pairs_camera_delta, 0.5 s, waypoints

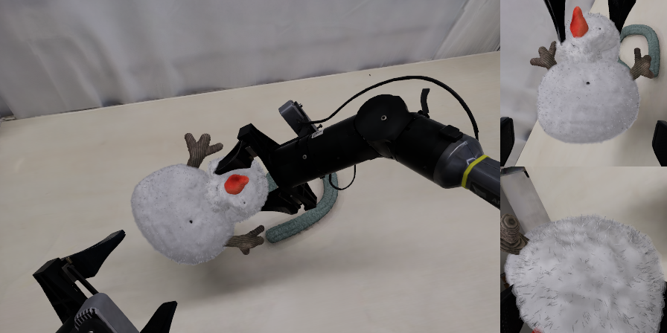R -12 28 569, -78 34 53, 60 63 48, 82. L -125 126 434, 34 -47 82, 49 83 27, 99. Camera 746, 0 -54 -84

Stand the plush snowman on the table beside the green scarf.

R: position x=+135 y=-40 z=+55 rotation rx=+28.4 ry=+7.0 rz=-21.1 grip=-40 | L: position x=+0 y=+1 z=+0 rotation rx=-0.4 ry=+0.2 rz=-0.1 grip=+1
